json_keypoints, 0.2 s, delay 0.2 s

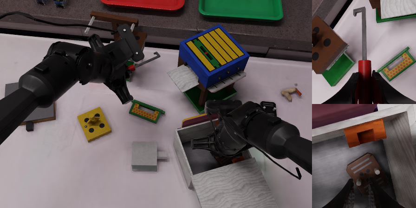R 311 -111 50, 18 3 -98, 14 -99 0, 17. L 420 134 182, 55 -24 -80, -75 -57 -34, 14. Camera 2 15 752, 51 6 -86, 11 -99 0
{"right": {"points": [288.5, -114.4, 167.6, 308.1, -92.8, 49.7, 313.1, -129.2, 49.6]}, "left": {"points": [353.8, 163.9, 277.7, 407.1, 124.8, 176.0, 432.8, 144.2, 187.8]}}

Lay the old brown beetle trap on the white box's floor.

{"right": {"points": [301.3, -125.2, 253.8, 325.3, -103.1, 136.8, 330.1, -140.2, 136.7]}, "left": {"points": [353.9, 163.7, 277.5, 412.6, 128.7, 178.3, 427.6, 140.0, 185.2]}}
